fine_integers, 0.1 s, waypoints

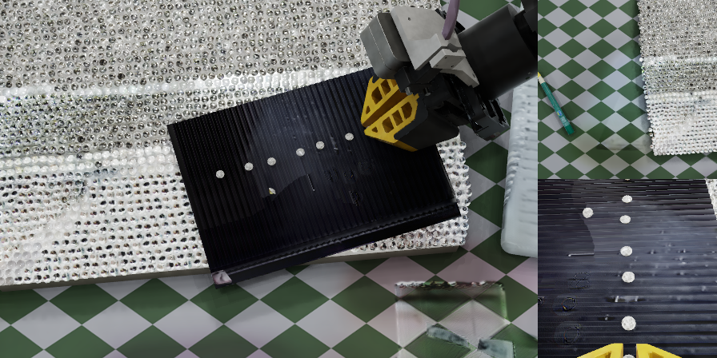R 330 -72 43, -26 79 -55, 95 30 -3, 4. L 267 279 318, 46 2 -89, 2 -100 -1, 94. Camera 8 5 718, 38 1 -93, 0 -100 -1
33049,-7151,4308,-13369,-17974,-6890,445,26658,27853,31801,-30410,-332,-7369,9400

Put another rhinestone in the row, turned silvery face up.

33057,-7206,4267,-13301,-18072,-6896,2960,26672,27848,31841,-30400,-328,-7401,9400
